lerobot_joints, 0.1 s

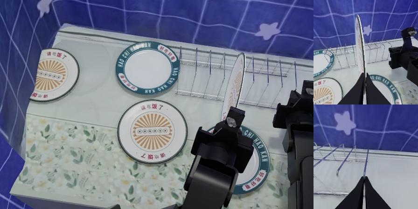R joints -15 7 1 -77 -3 1 23, 569 -249 86, 93 -2 -37, 0 -100 6, 2. L joints 19 1 -63 100 -5 48 -50, 418 -83 200, 91 -24 -35, -25 -97 0, 3. Camera 110 19 811, 47 7 -88, 15 -99 0
{"right_j1.pos": -15.0, "right_j2.pos": 7.0, "right_j3.pos": 0.6, "right_j4.pos": -76.6, "right_j5.pos": -3.3, "right_j6.pos": 0.9, "right_j7.pos": 23.4, "right_grip.pos": 2, "left_j1.pos": 19.3, "left_j2.pos": 0.8, "left_j3.pos": -62.6, "left_j4.pos": 100.3, "left_j5.pos": -5.2, "left_j6.pos": 48.4, "left_j7.pos": -50.0, "left_grip.pos": 3}

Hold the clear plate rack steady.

{"right_j1.pos": -14.8, "right_j2.pos": 7.0, "right_j3.pos": 0.5, "right_j4.pos": -76.7, "right_j5.pos": -3.4, "right_j6.pos": 0.9, "right_j7.pos": 23.9, "right_grip.pos": 0, "left_j1.pos": 20.7, "left_j2.pos": 1.8, "left_j3.pos": -60.2, "left_j4.pos": 94.4, "left_j5.pos": 0.1, "left_j6.pos": 47.4, "left_j7.pos": -44.2, "left_grip.pos": 0}
